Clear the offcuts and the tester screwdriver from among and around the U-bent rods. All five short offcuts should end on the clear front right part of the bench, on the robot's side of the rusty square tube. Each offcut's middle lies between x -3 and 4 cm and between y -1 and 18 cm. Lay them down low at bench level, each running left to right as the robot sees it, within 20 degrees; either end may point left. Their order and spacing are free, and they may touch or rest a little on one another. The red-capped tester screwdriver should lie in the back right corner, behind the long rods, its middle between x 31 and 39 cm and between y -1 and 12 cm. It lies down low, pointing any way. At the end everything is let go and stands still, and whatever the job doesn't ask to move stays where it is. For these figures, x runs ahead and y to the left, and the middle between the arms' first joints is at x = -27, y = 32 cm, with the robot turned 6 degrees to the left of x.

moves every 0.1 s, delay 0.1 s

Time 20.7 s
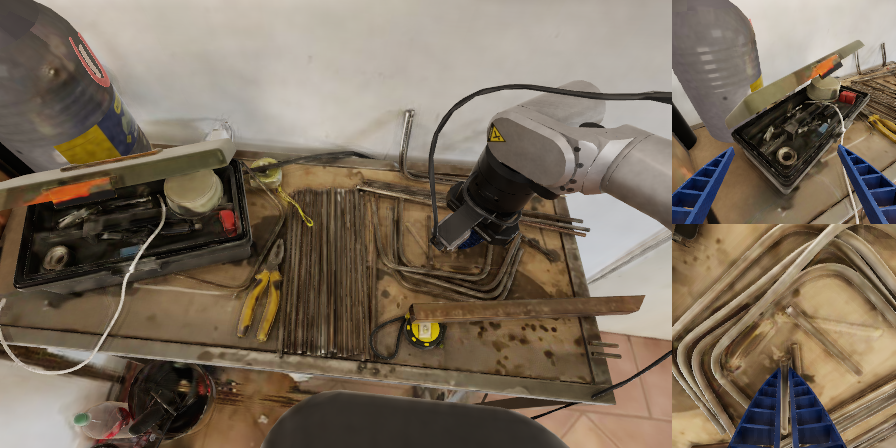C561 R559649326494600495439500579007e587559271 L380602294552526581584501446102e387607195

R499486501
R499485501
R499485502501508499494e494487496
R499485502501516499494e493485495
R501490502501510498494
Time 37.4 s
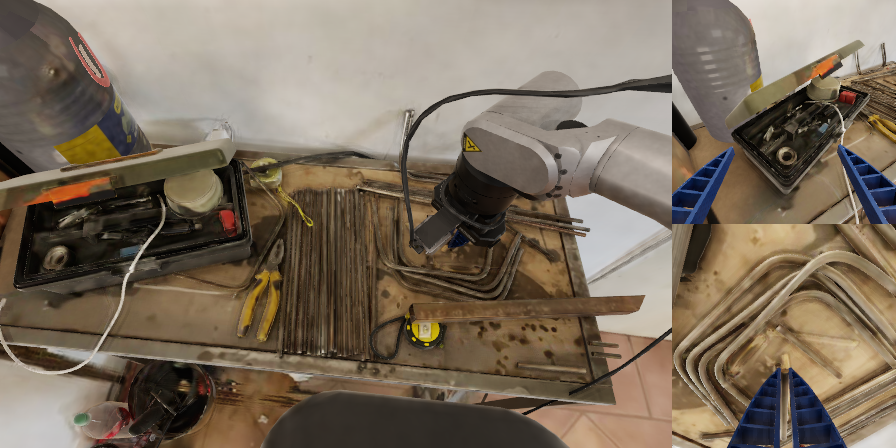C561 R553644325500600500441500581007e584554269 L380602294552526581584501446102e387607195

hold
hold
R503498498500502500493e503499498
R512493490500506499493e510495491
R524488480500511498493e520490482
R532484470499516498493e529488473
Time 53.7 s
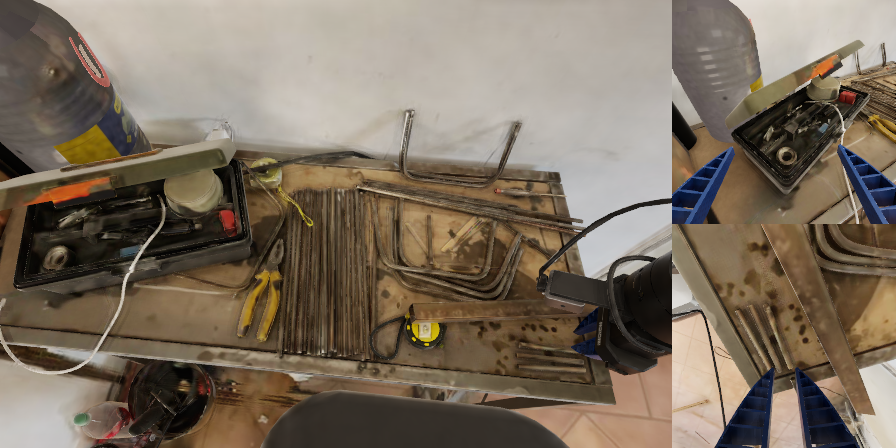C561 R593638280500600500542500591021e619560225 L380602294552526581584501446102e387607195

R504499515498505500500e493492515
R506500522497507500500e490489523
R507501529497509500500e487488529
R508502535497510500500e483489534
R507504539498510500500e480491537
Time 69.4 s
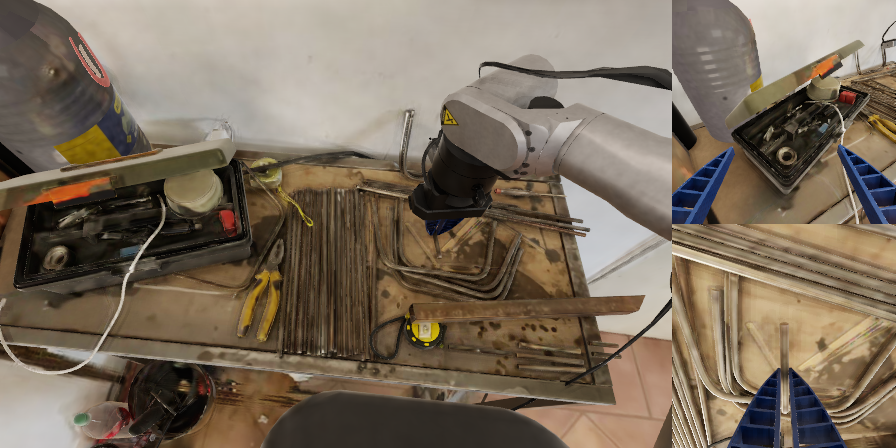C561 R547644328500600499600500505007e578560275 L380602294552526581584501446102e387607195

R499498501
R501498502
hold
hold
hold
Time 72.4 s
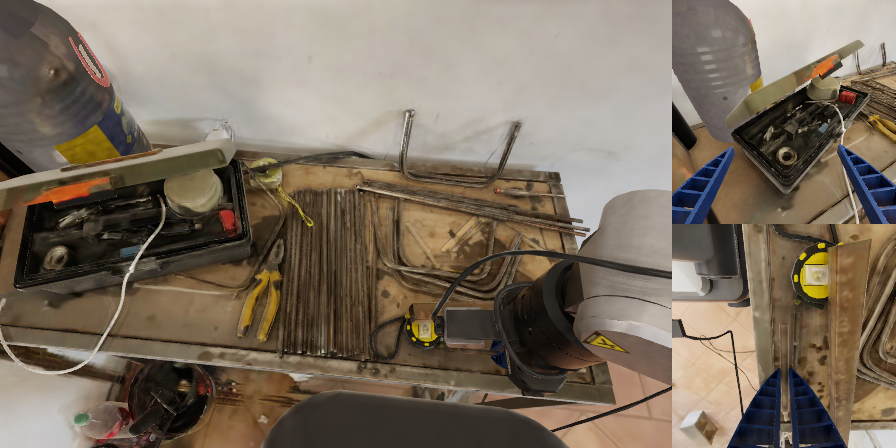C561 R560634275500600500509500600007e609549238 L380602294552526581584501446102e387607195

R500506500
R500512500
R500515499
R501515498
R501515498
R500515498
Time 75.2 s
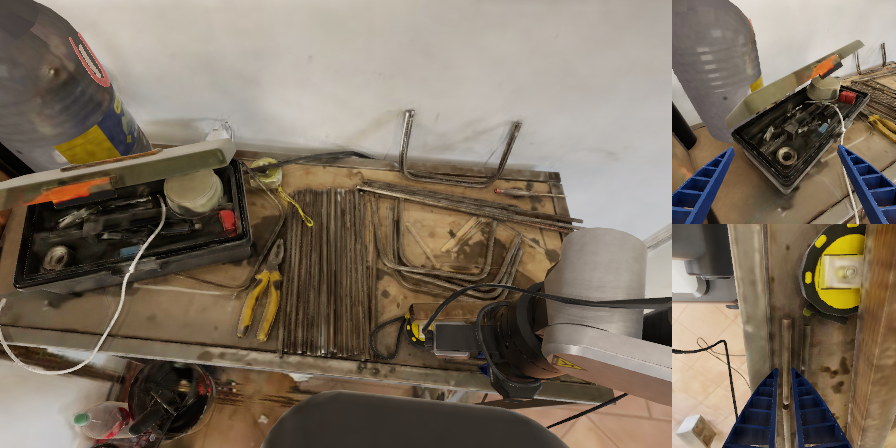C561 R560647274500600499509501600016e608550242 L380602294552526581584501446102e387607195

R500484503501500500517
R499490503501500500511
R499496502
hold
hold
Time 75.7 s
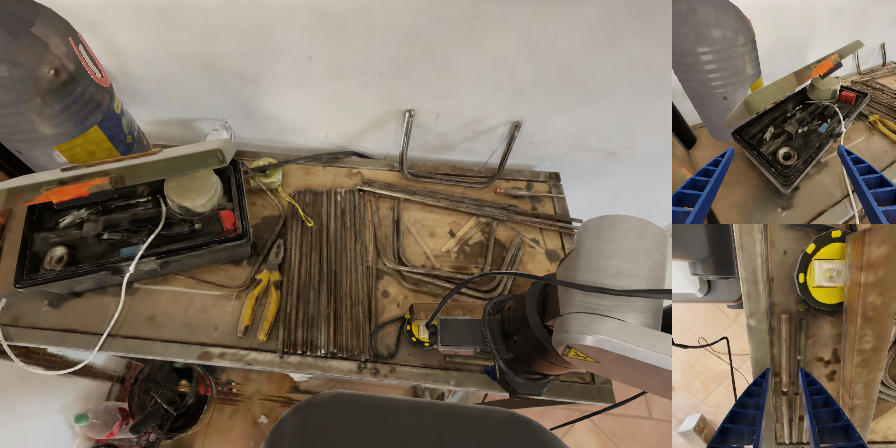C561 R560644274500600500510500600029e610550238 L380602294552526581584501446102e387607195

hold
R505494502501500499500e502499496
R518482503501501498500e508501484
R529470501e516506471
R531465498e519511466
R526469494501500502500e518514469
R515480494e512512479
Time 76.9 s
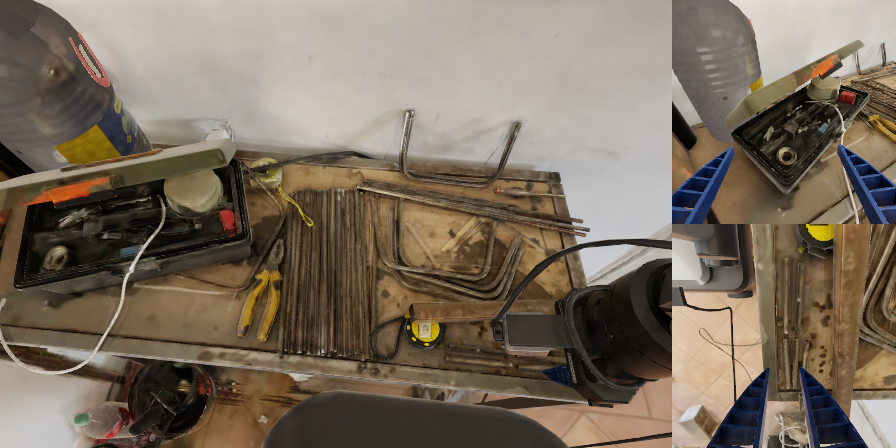C561 R574629272501600500509500600029e617555226 L380602294552526581584501446102e387607195

hold
hold
hold
hold
hold
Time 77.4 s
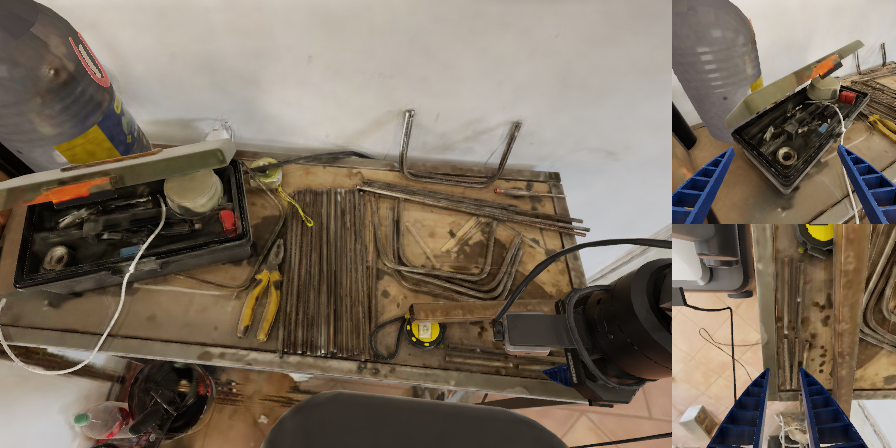C561 R574629272500600500509500600029e617555226 L380602294552526581584501446102e387607195

hold
hold
hold
hold
hold
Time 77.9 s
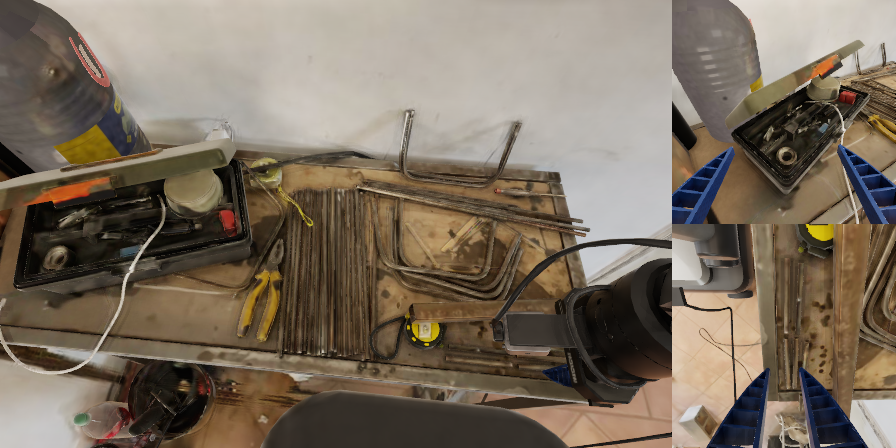C561 R574629272500600500509500600029e617555226 L380602294552526581584501446102e387607195

done
